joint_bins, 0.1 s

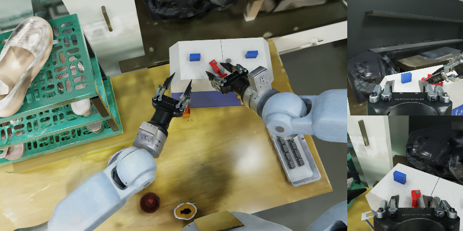R joints -104 -37 59 131 122 4 36, 511 -147 337, 75 25 -62, 31 -95 0, 50. L joints 25 -43 27 -128 -61 21 -31, 493 -39 368, 76 -61 -22, -62 -78 1, 52. Camera 170 71 1178, 26 -7 -96, -26 -97 0

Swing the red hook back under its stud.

128 128 128 128 128 128 128 125 128 128 128 128 128 128 128 128
